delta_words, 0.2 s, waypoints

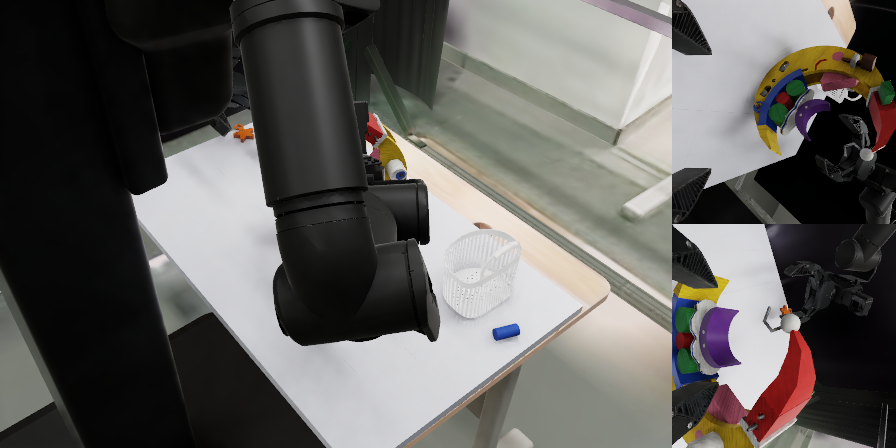R -8 728 916, -26 49 83, 96 7 26, 94. L -158 800 1103, 44 37 -82, -67 -47 -57, 108. Camera 898, 0 68 73, 100 0 0

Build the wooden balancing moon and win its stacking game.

R right 3 up 4 near 7 tipaway 0 L right 0
